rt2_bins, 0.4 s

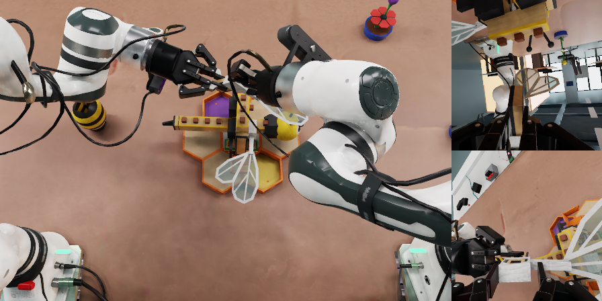R 321 -7 366, 50 47 -73, -24 -73 -64, 52. L 346 33 326, -32 -93 -19, 93 -35 13, 16. Camera -89 19 1042, 36 1 -93, 0 -100 -2

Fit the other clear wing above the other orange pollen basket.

0 128 128 128 128 128 128 105 128 128 128 128 128 128 255
